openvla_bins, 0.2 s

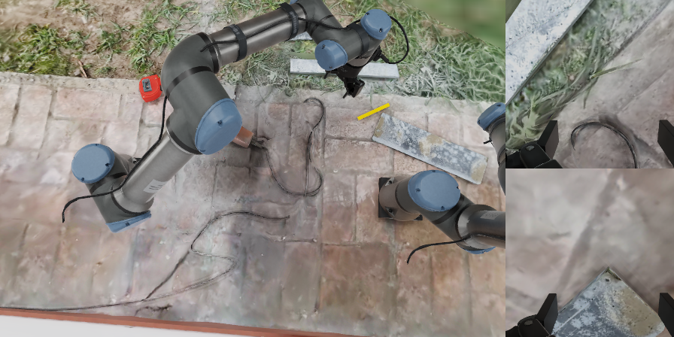R 804 -45 1105, -1 21 98, 38 90 -19, 88. L 281 -277 1121, -9 28 95, 65 74 -16, 87. Camera 1122, 1 -21 -98

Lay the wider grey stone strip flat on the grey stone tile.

128 128 128 128 128 128 255 61 99 128 121 115 103 254
